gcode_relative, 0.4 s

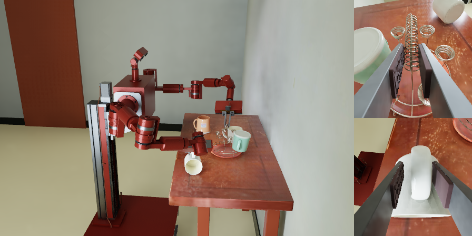R 402 -254 104, -11 75 -66, 99 14 -1, 32. L 583 28 159, -8 -82 -56, -98 16 -8, 15. Base. Head 0 42. Camera 495 -1776 854, -11 93 -34, 99 11 0

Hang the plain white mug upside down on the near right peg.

T1 G91 G1 X1.7 Y3.2 Z2.5 A-26.5 B-3.8 C1.1 S31.6
T2 G91 G1 X0.0 Y0.0 Z0.0 A0.0 B0.0 C0.0 S0.0
